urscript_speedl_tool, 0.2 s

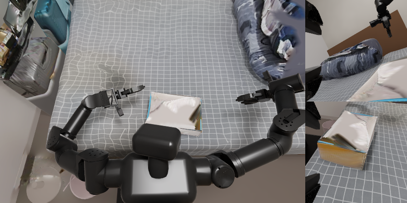R 519 938 436, -71 70 4, 70 70 15, 82. L -40 930 529, 94 1 35, -16 90 40, 62. Camera 1757, 1 91 42, 100 -2 0

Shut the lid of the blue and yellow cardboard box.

halt
